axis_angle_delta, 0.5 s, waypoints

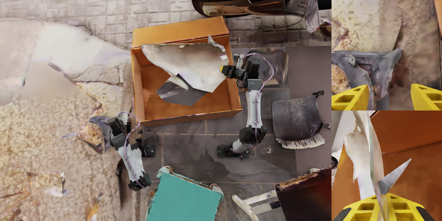R 463 -209 304, 52 74 -44, 23 -61 -76, 3. L 172 387 173, 49 20 -85, -1 -97 -24, 44. Camera 13 11 1443, 18 8 -98, 1 -100 -8

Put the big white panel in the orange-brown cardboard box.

right position: -0.9 0.0 -3.9; rotation: -0.02 1.00 -0.01 4.3; gripper: 0.0
left position: 0.0 0.4 -3.5; rotation: 0.69 0.24 -0.69 13.6; gripper: 4.4
